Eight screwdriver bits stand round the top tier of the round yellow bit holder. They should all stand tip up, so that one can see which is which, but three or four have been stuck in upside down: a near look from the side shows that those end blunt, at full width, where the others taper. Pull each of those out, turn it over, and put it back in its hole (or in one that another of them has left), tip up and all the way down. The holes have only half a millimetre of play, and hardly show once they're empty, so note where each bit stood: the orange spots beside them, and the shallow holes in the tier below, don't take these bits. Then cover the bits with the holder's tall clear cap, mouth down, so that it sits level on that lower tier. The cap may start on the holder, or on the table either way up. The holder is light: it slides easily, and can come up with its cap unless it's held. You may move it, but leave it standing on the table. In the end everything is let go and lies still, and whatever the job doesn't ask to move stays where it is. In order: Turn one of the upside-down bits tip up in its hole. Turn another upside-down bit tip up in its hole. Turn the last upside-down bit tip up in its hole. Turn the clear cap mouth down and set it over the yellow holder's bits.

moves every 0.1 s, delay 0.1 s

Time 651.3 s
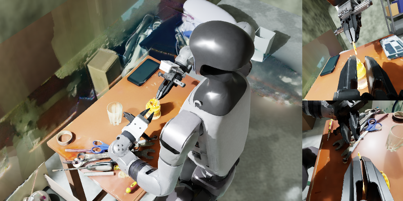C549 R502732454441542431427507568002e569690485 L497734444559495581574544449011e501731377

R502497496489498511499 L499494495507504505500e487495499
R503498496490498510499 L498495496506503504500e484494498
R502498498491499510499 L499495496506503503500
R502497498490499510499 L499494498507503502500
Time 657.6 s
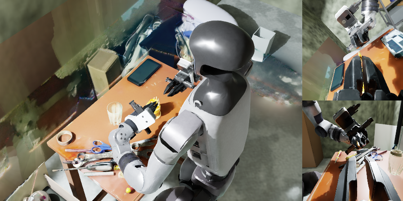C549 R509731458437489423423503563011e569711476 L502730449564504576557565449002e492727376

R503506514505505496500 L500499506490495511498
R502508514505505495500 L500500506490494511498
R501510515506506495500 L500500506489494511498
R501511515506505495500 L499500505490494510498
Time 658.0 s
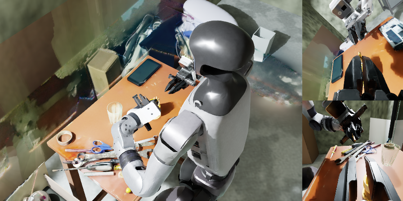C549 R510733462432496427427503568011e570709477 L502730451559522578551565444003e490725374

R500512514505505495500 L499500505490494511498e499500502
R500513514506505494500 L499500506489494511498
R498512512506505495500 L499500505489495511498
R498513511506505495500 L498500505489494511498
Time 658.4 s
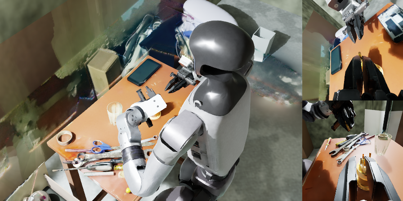C549 R510737467428505431431503572011e570708477 L502730453550539578547564439003e489725374

R497513512506506495500 L500501505489495511498
R496513511505505495500 L500501505490495511498
R495513510505505495500 L500502504489495511498
R495513510505505495500 L499503504489494510498
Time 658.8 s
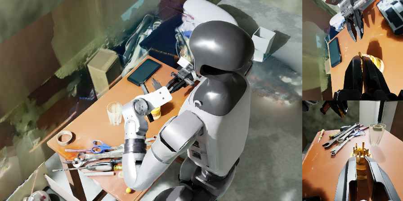C549 R509741470424513436436503577011e570708477 L502729455540554574541562433003e486723379

R495513508505504495500 L499502504490494510498
R496509506504503496500 L498502502493495507498
R498505503502502498500 L498502503491494509498
R499502502 L498502505487493512498
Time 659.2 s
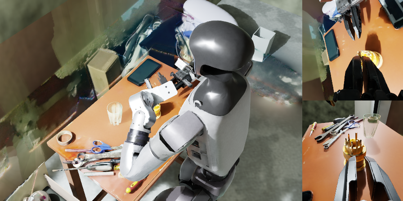C549 R508745472422520440439502579011e569708478 L502730456530566569538558428003e483721386

R499500502 L498502507485492516498
L498506506484491516498
L497509504484490516498
L494511502484489516498e494462543
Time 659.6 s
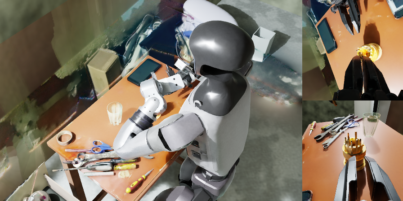C549 R508745472422520440440502580011e569708478 L503730458512581558532552421003e479714400

L494508501490491510498e495470528
L495510498494494504498
L498509499498497499498
L497505503
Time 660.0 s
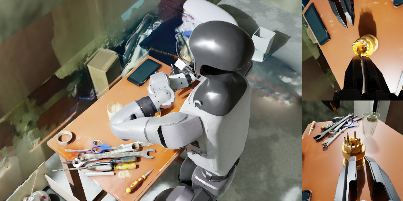C549 R508745473422521441440502580011e569708478 L503733458500588548532545417002e478706409

L497503504
L497502504e498496501
L497501504e498494502
L498502502
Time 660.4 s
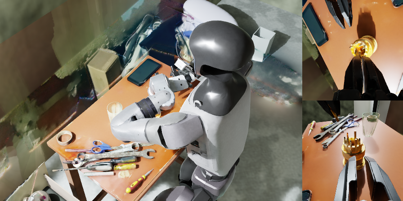C549 R508745473422521441440502580011e569708478 L503735458500588548532545417002e478707409

L498501503
L497500504
L497501504
L496502504
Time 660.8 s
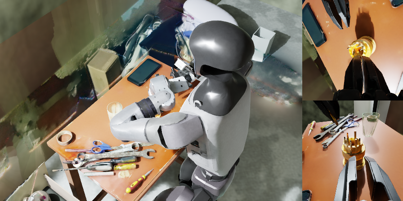C549 R508745473422521441440502580011e569708478 L503736458501588547533545417002e478707409

L496502504
L497501504
L497501504
L497501504
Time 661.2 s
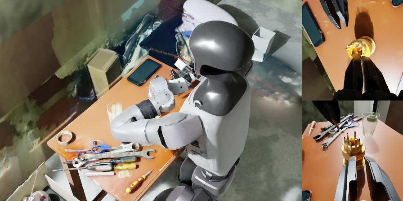C549 R508745473422521441440502580011e569708478 L503738458501588547533544417002e478708408

L497500504
L497498504
L497497504
L497497504
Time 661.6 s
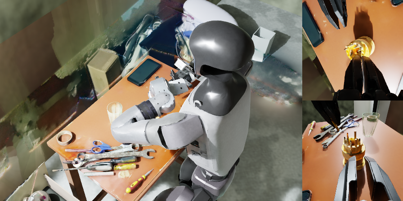C549 R508745473422521441440502580011e569708478 L503739458500588547533544417002e478708407

L497497504502498501498
L496497504502498501498
L497497503
L499498502
L499498501
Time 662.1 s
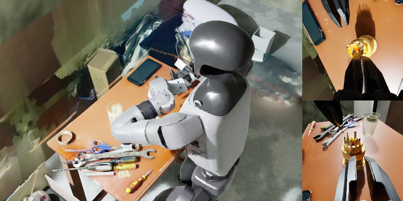C549 R508745473422521441440502580011e569708478 L502739458499588548533545417002e478708407

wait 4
L500501501
L500503501
L500506501
L500508500
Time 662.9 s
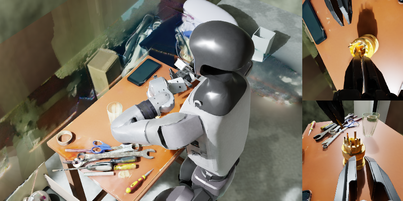C549 R508745473422521441440502580011e569708478 L501738459498587549534546418002e478708407

L500509500
L501508500
L501508499
L501507499
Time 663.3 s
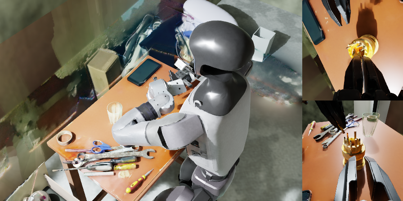C549 R508745473422521441440502580011e569708478 L501740459498587549535546418002e479710406

L501507499
L500507499
L501508499
L501507498
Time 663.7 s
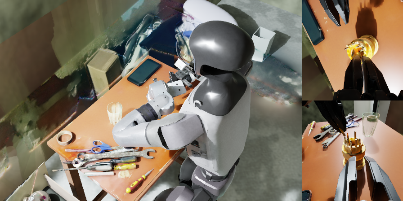C549 R508745473422521441440502580011e569708478 L501742459498587550534547419002e479711406

L501508498
L502505498
L501505498
L502505498
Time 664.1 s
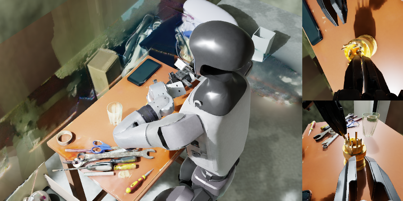C549 R508745473422521441440502580011e569708478 L501743459498587549535547419002e479712405

L502505498
L502504497
L502503496
L502503496
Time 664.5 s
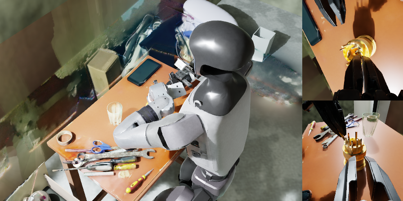C549 R508745473422521441440502580011e569708478 L502744459498587549534547418002e480712405

L503503495
L503503495
L503503495
L502503496
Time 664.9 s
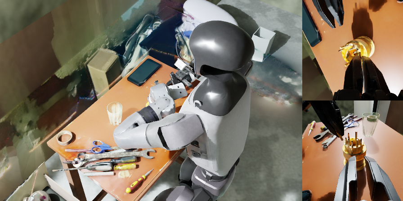C549 R508745473422521441440502580011e569708478 L502744458499587549534547418002e480713405

L502503496
L502503497
L502503497
L501502498
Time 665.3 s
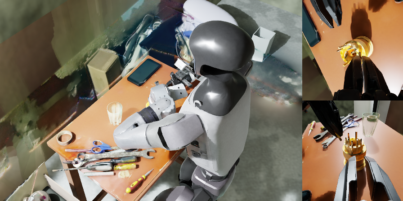C549 R508745473422521441440502580011e569708478 L503744458499587549534547418002e480713405

L501501499
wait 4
L500494500
L500488500
L499484500
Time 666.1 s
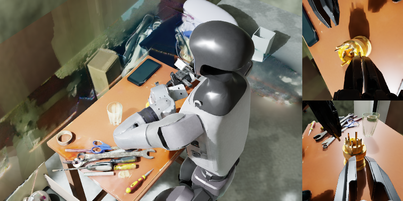C549 R508745473422521441440502580011e569708478 L503744457499588548534546418002e479712405

L499486500
L499486504502500499498
L498485507503500499498
L497483508504500499498
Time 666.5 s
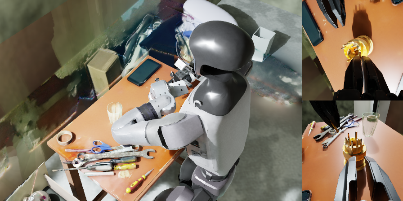C549 R508745473422521441440502580011e569708478 L503740457499587548533546418002e478709407

L497486507503500499498
L498494504
L499500502
L499503501
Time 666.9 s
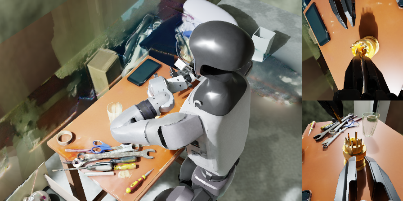C549 R508745473422521441440502580011e569708478 L502736459500586552534548419002e478708407

L499504502
L499505502
L499506501
L499506501
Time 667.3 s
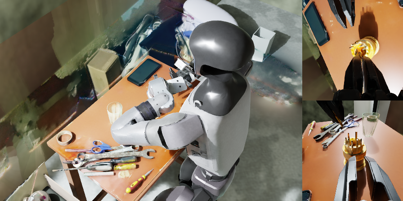C549 R508745473422521441440502580011e569708478 L502737459500586552535548420002e478709406

L499505501
L499505501
L499503501
L499502501
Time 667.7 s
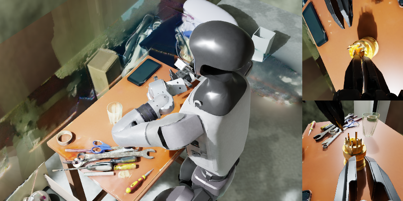C549 R508745473422521441440502580011e569708478 L502739459500586552535548420002e478711406

hold
hold
hold
L499501501
L499502502
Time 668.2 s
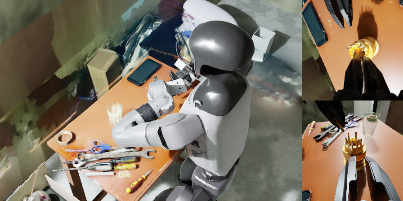C549 R508745473422521441440502580011e569708478 L502739460500585552534549420002e479711405

L499505502
L499506502
L500506501
L500506501
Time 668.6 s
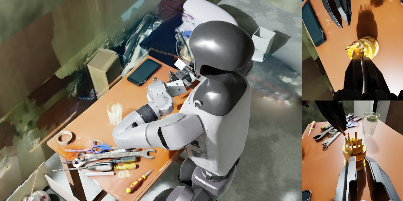C549 R508745473422521441440502580011e569708478 L502741460500586551534548419002e479712405

L500505501
L500505501
L500506500
L500505500
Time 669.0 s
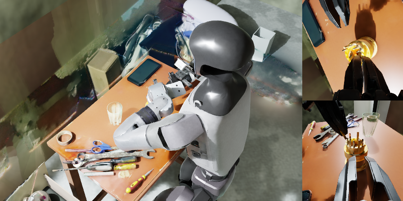C549 R508745473422521441440502580011e569708478 L502743460500586552535549420002e480713404

L500505500
L501504500
L501504500
L501503500
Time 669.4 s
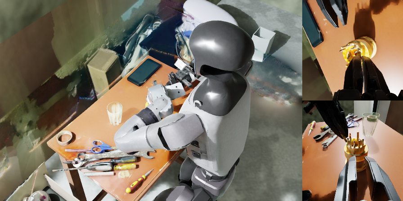C549 R508745473422521441440502580011e569708478 L501745460500586552535549420002e480714403

L501502500
L501502499
L501502498
L502502498
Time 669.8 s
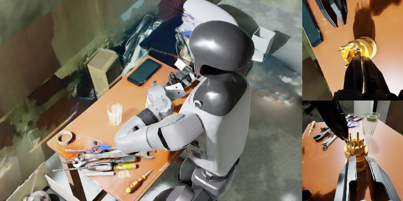C549 R508745473422521441440502580011e569708478 L501745460500585552535549420002e480715403

L502502497
L503502496
L503502495
L503502494
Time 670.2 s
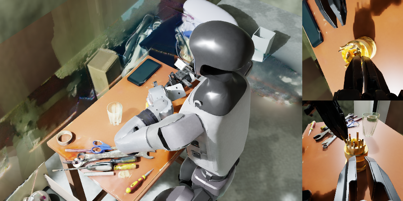C549 R508745473422521441440502580011e569708478 L502745460500585553534550420002e480715402

L503502494
L502500497
hold
hold
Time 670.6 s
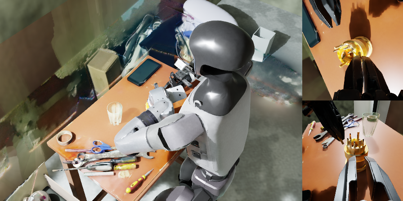C549 R508745473422521441440502580011e569708478 L502746458500586552535548420002e480715402

hold
L500494500
L500488500
L500483501
L500485501
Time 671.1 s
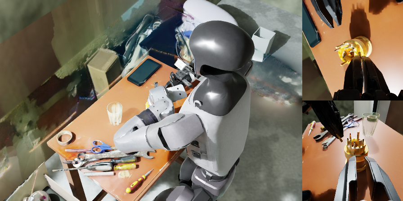C549 R508745473422521441440502580011e569708478 L502744458500586551534548419002e480714403

L499486504
L498486507501499499498
L497484510501498499498
L498487509
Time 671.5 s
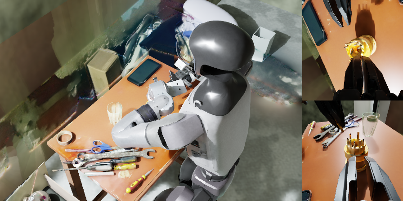C549 R508745473422521441440502580011e569708478 L502739459499586552535549420002e478711405

L498493506
L499500502
L499503501
L499504501
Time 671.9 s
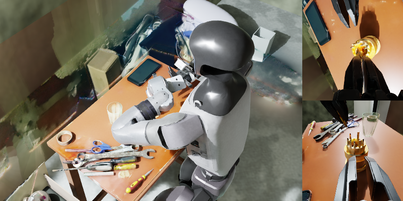C549 R508745473422521441440502580011e569708478 L501737461500586552536548420002e478709407

L500505502
L500505501
L499505501
L500505501
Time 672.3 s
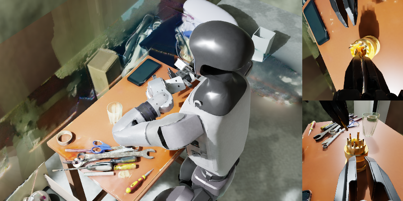C549 R508745473422521441440502580011e569708478 L501739461500586552536548420002e479711406

L500505501
L500504501
L500502501
hold
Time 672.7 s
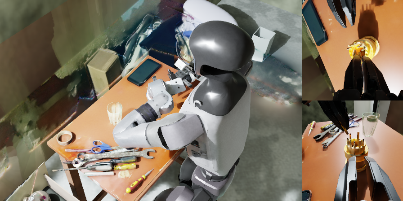C549 R508745473422521441440502580011e569708478 L501740461499586552536548420002e479712406

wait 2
L501501500
L503502500
L502505500
L501506500
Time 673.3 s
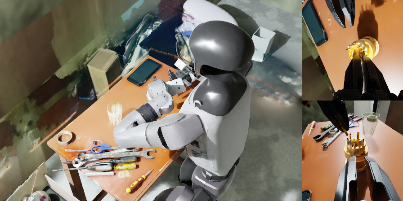C549 R508745473422521441440502580011e569708478 L501741461499586552536548420002e479712406

L500506501
L499505501
L499505500
L500504500
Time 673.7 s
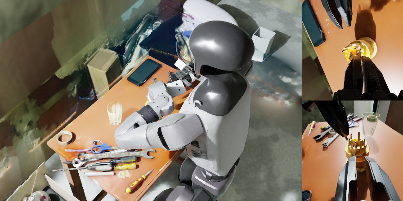C549 R508745473422521441440502580011e569708478 L502743461500586552536548420002e480713405

L499505500
L499505500
L499504500
L499502500
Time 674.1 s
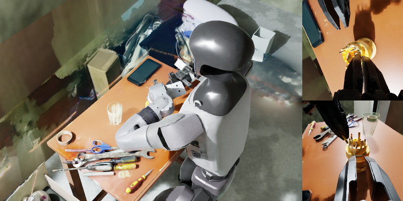C549 R508745473422521441440502580011e569708478 L502745461500586552536548420002e481714404

L500502499
L500502499
L500502499
L500502498
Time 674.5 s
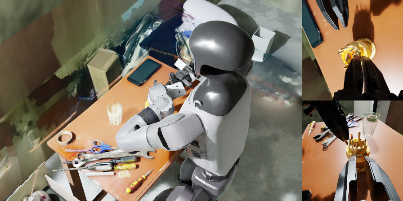C549 R508745473422521441440502580011e569708478 L502745461500585552536549420002e481715404

L500502497
L500502496
L501501496
L501500497
